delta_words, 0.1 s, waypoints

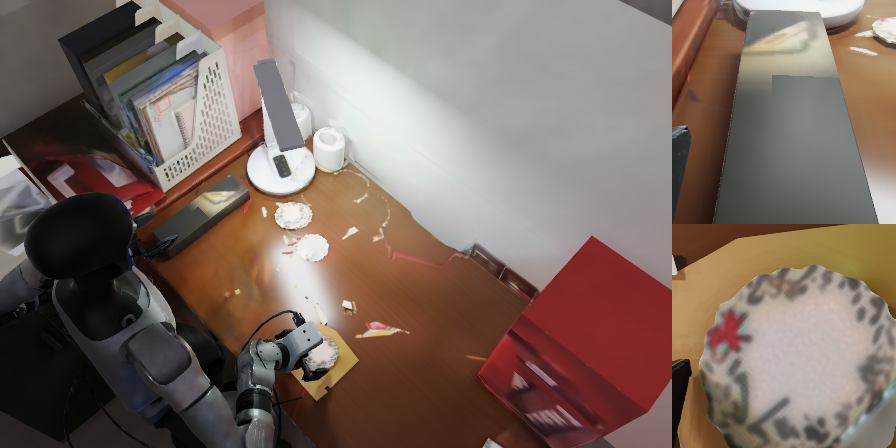R -46 1138 417, 61 71 34, 48 1 -88, 81. L -396 1072 689, 72 14 68, 69 -1 -73, 81. Camera 1154, 0 84 55, 100 0 0

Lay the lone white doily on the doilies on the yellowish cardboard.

R up 18 ccw 1 open 1 L right 1 tipaway 0 open 1
